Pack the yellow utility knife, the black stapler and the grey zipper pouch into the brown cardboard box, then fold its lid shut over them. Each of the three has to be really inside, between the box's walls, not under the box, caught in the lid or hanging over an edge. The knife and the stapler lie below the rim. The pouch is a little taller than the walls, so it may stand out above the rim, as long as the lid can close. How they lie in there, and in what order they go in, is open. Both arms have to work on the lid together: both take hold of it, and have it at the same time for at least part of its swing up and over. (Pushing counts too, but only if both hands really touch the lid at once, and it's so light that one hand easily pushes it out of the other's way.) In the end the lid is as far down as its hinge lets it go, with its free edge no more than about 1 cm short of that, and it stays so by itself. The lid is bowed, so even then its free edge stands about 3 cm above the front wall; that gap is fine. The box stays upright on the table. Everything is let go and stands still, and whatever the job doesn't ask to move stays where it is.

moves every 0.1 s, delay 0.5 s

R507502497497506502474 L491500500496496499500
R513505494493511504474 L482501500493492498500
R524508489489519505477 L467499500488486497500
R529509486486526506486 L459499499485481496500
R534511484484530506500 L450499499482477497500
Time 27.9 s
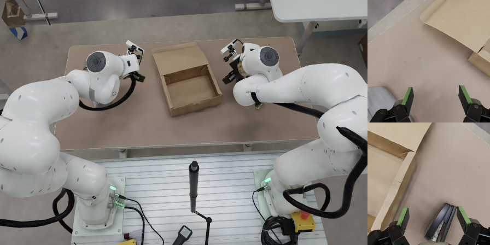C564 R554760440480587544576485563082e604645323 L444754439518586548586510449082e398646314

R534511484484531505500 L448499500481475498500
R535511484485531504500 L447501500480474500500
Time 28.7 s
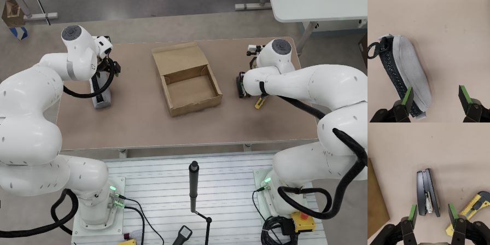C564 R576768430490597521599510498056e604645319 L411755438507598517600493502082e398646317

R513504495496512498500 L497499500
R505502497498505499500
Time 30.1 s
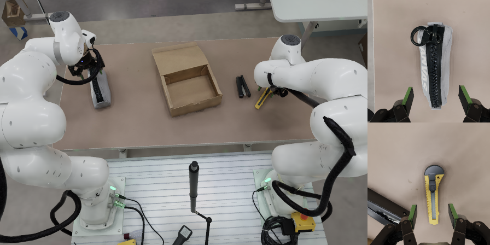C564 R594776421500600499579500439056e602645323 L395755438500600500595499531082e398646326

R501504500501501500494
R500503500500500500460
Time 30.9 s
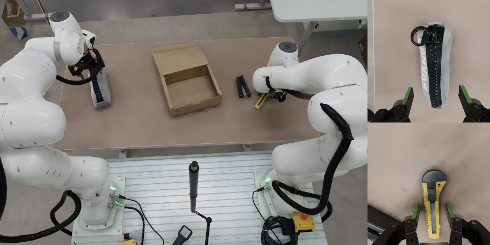C564 R595784421500600500579500438042e602645330 L395755438500600500595499531082e398646326

R500490500501499500476
R500479500
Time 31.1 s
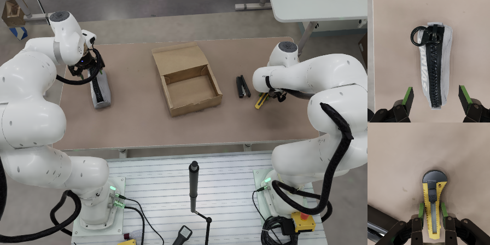C564 R595784422500600500579500438026e602645330 L395755438500600500595499531082e398646326

R497467500503485501490
R494464499505471501490
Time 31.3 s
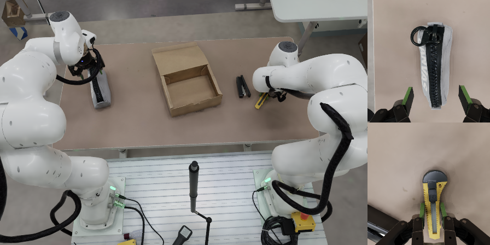C564 R595784422500600500579500438025e602645330 L395755438500600500595499531082e398646326

R483467501507466502490
R474470501507464501490
R459473504508463500490
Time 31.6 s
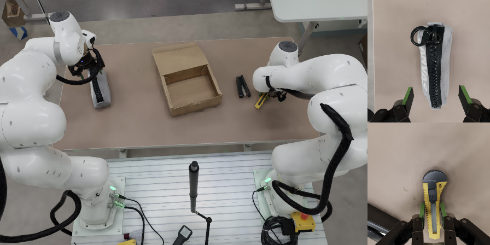C564 R595783422500600500579500439025e602645330 L395755438500600500595499531082e398646326

R453475506508463499490
R444479508509465498490
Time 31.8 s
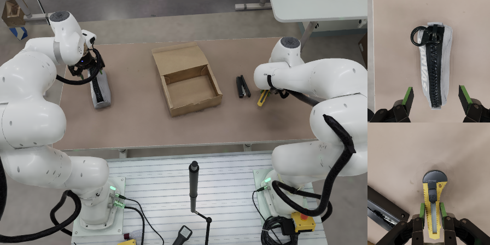C564 R594775422500600503588502452025e602645321 L395755438500600500595499531082e398646326

R440482509508468498490
R437487509508469497490
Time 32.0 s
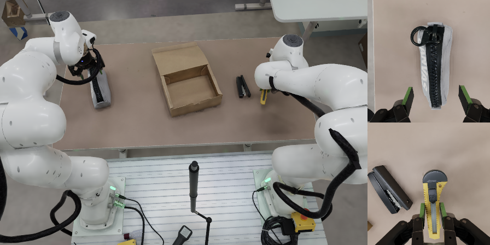C564 R590768423498600508597504477025e603645315 L395755438500600500595499531082e398646326

R437489511508470496490
R437490512510468494490
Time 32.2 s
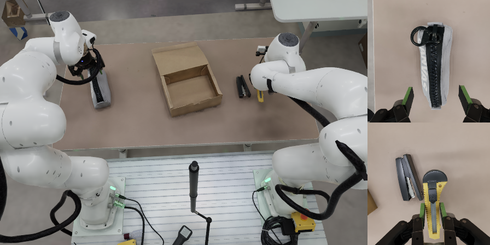C564 R582762424496599513600503505025e605646311 L395755438500600500595499531082e398646326

R437490511511465493490
R437491510509470494490
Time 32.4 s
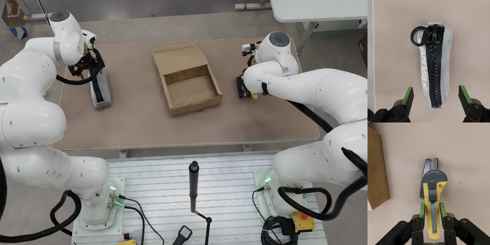C564 R570758425494598518595500531025e606646311 L395755438500600500595499531082e398646326

R438491511508475494490
R436492512509474493490
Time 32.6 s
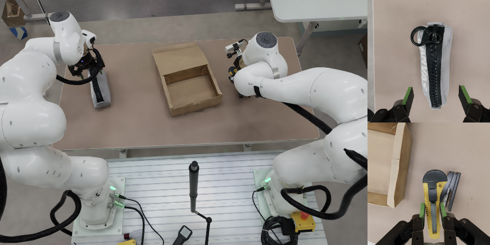C564 R559756426492597521588497547025e606646312 L395755438500600500595499531082e398646326

R436493511510472492490
R443499510511470490490
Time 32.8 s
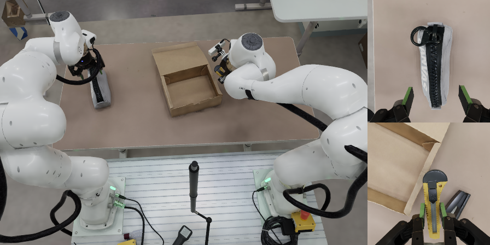C564 R543753429490596528569487571025e603645318 L395755438500600500595499531082e398646326

R449501510512468489490
R467506508512470489490
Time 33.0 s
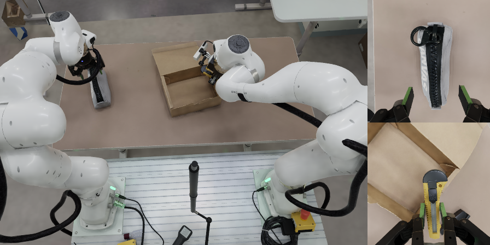C564 R530751431488594531551479583025e601645323 L395755438500600500595499531082e398646326

R480508506511473489490
R493507503508482492490
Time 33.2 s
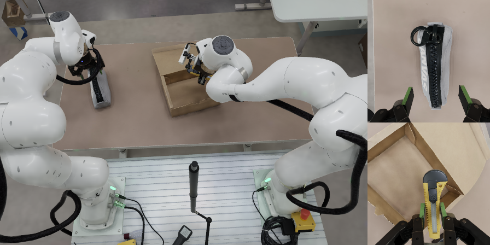C564 R516750433486593535531470590025e597646329 L395755438500600500595499531082e398646326

R496506501505489496490
R499502501502495498490
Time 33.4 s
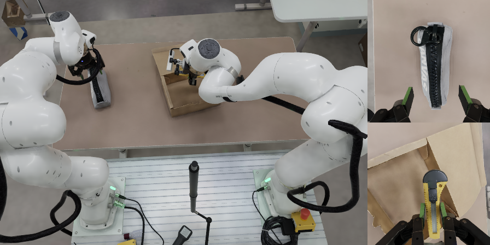C564 R507750434485591538513463592025e594646333 L395755438500600500595499531082e398646326

hold
R500498501
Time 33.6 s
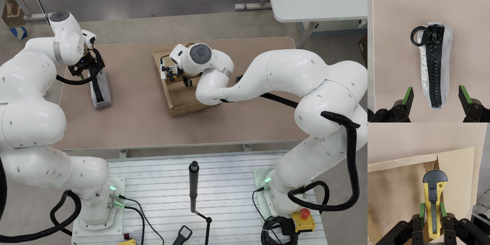C564 R498752436483588544483454587025e590648339 L395755438500600500595499531082e398646326

hold
hold
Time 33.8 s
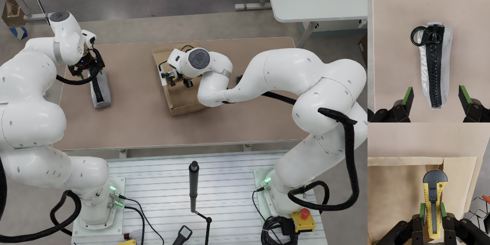C564 R496753436482587546471451582025e590648341 L395755438500600500595499531082e398646326

hold
R499511502
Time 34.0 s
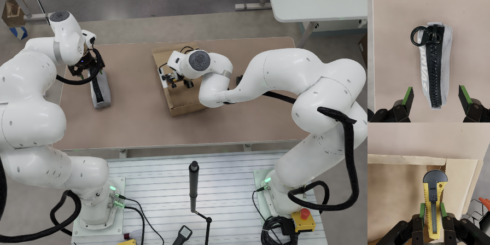C564 R496754436482587546468450581025e589648341 L395755438500600500595499531082e398646326

R499522504
R497537508
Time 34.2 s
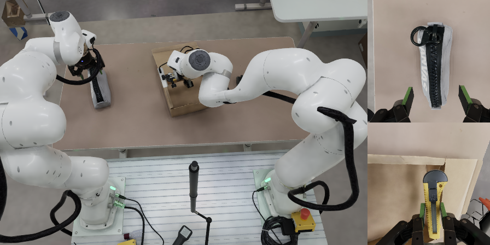C564 R496754436482587546468450581025e589648341 L395755438500600500595499531082e398646326

R496540510
R496537509
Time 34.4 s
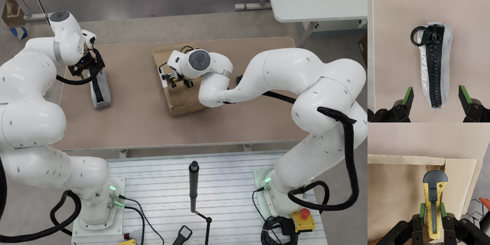C564 R496754436482587546468450581025e589648341 L395755438500600500595499531082e398646326

R496532507
R497523506
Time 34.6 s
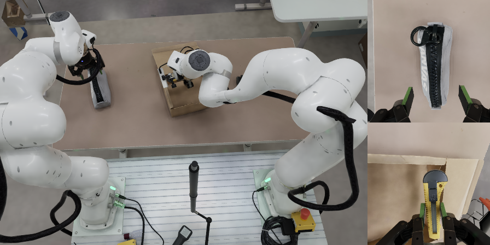C564 R497754436482587546468450581025e589648341 L395755438500600500595499531082e398646326

R497518505
R498509503
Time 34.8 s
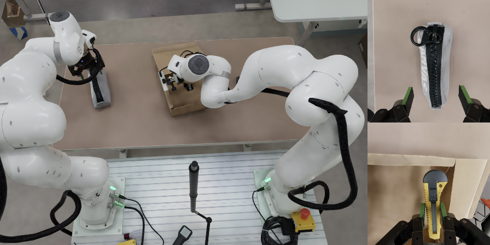C564 R496764438483587546468451581025e587651348 L395755438500600500595499531082e398646326

R498505501
R499502500501500501514
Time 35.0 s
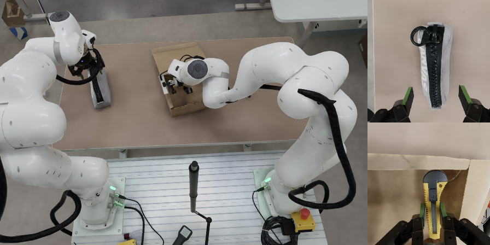C564 R496772439482587546468451581025e584654354 L395755438500600500595499531082e398646326

R499501500501500501510
R499501501500499500510
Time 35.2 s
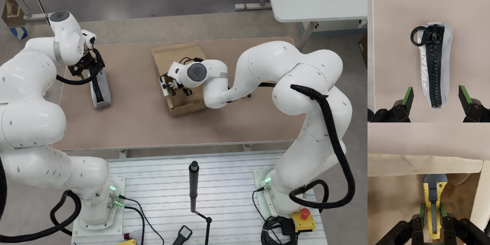C564 R496777440483587546468451581025e582656357 L395755438500600500595499531082e398646326

hold
hold
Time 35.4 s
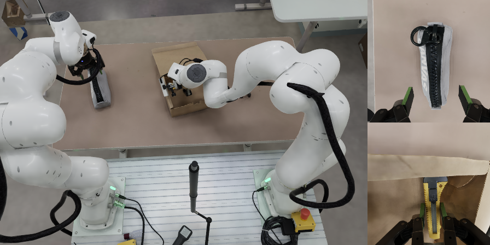C564 R495778441482587546468451581025e581656358 L395755438500600500595499531082e398646326

hold
hold
